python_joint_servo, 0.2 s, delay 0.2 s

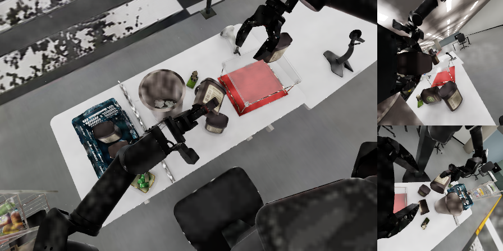R joints 70 -124 -60 -70 -61 20 87, 474 -292 364, -22 68 -70, 91 -13 -40, 97. L joints -63 43 -84 -105 -56 -19 -2, 416 -117 292, 17 -93 -33, 38 37 -84, 65. Camera 208 104 956, 25 -16 -95, -54 -84 0
right.servo_j([1.227, -2.164, -1.053, -1.217, -1.060, 0.350, 1.510])
right.gripper.move(0.097)
left.servo_j([-1.102, 0.745, -1.470, -1.827, -0.984, -0.326, -0.029])
left.gripper.move(0.065)

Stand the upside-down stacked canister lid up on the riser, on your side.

right.servo_j([1.275, -2.186, -1.102, -1.249, -1.237, 0.418, 1.487])
left.servo_j([-1.087, 0.769, -1.475, -1.770, -1.246, -0.289, 0.298])
left.gripper.move(0.050)
